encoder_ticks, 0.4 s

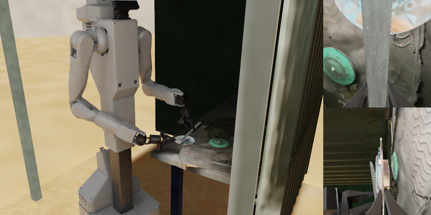R joints 9 -8 36 80 -87 -9 23, 432 132 85, 70 71 -1, 0 -1 -100, 3. L joints -16 17 -4 -111 -80 30 76, 423 298 111, 31 16 -94, -88 -33 -34, 25. Torso joints -39. Base. Head 0 56. Camera 1597 -983 891, -71 62 -34, 65 76 0
2154,1952,2454,2954,1057,1947,2308,3,1872,2240,2005,781,1133,2394,2912,25,-39,0,0,2048,2048,2688

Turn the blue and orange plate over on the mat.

2154,1952,2449,2954,1055,1953,2309,0,1889,2230,1982,792,1107,2411,2913,0,-39,0,0,2048,2048,2688
